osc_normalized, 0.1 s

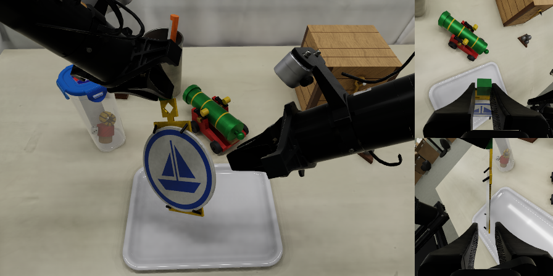R 226 -40 197, 13 77 -63, 72 -51 -47, 21. L 315 73 223, 26 -53 -81, -34 -83 43, 17. Camera 20 10 484, 63 -1 -78, 1 -100 2

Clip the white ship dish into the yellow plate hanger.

[0.000, 0.000, 0.000, 0.000, 0.000, 0.000, 0.56, 0.000, 0.000, 0.000, 0.000, 0.000, 0.000, 1.00]
